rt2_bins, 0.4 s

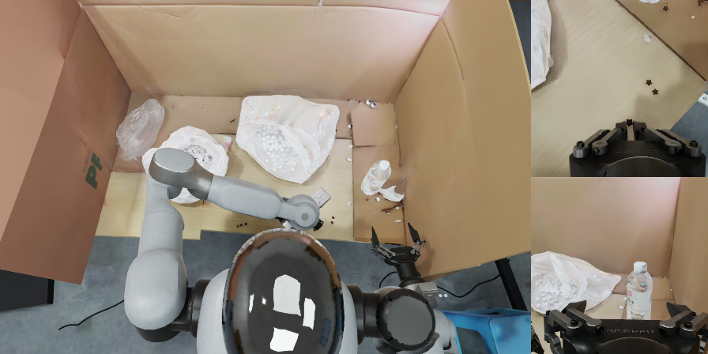R 256 -322 244, 95 15 -28, 15 -99 0, 102. L 316 -127 54, 21 -24 -95, -72 -70 1, 9. Camera -22 17 1274, 37 2 -93, 4 -100 0

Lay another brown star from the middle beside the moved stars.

0 128 128 128 128 128 128 0 129 97 102 125 122 109 249
